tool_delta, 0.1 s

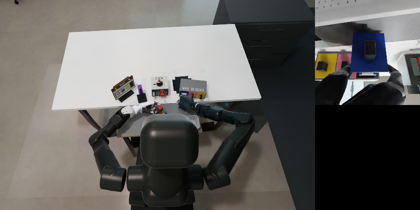R 163 1113 611, 6 72 69, -99 -1 10, 51, tips 0 87 169, 0 154 180, -12 94 122, -29 102 125, -46 106 121. L -1 1041 505, 83 0 -56, 56 1 83, 22, tips -2 109 157, -2 157 162, 11 110 106, 31 106 108, 49 108 108. Camera 1174, -1 89 46, 100 1 0

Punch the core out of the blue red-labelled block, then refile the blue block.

R493499476500501500506t500500500i500500500m500500500r500500500 L501499501500500500478t500500500i500499500m500500500
